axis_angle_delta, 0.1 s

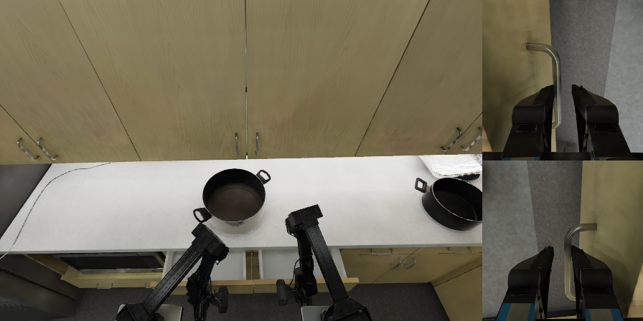R 160 -253 -112, 10 0 -99, 99 0 10, 19. L 159 172 -112, 21 -1 -98, -98 0 -21, 18. Camera -90 -21 1077, 67 1 -74, -1 -100 -3

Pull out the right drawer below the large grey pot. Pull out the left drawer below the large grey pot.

right position: -1.9 -0.1 0.5; rotation: -0.03 1.00 0.03 3.5; gripper: 1.7
left position: -1.5 0.3 0.4; rotation: 0.26 0.92 -0.31 1.7; gripper: 1.7
